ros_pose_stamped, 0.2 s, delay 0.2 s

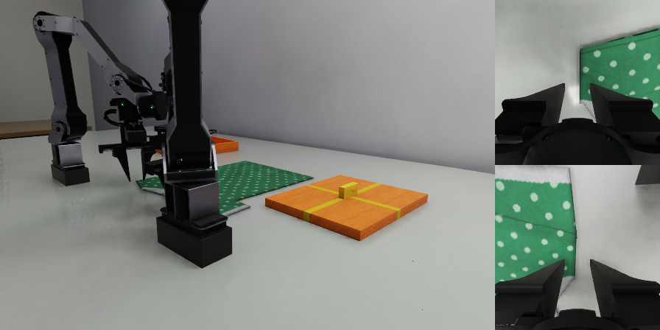R 79 -136 31, -2 12 -99, -99 -14 0, 33. L 98 87 30, -4 -11 -99, 95 -31 0, 33. Camera -298 -708 260, 70 68 -23, 70 -72 0
right_pose: {position: {x: 0.0794, y: -0.1361, z: 0.0314}, orientation: {x: -0.752, y: 0.656, z: 0.048, w: 0.040}}
right_gripper: {position: 0.0334}
left_pose: {position: {x: 0.0981, y: 0.0868, z: 0.0303}, orientation: {x: 0.807, y: 0.588, z: -0.048, w: 0.035}}
left_gripper: {position: 0.0326}

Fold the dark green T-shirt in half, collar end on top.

right_pose: {position: {x: 0.1177, y: -0.1588, z: 0.0694}, orientation: {x: -0.627, y: 0.773, z: 0.041, w: 0.089}}
right_gripper: {position: 0.0341}
left_pose: {position: {x: 0.1291, y: 0.0879, z: 0.0645}, orientation: {x: 0.675, y: 0.731, z: -0.043, w: 0.085}}
left_gripper: {position: 0.0336}
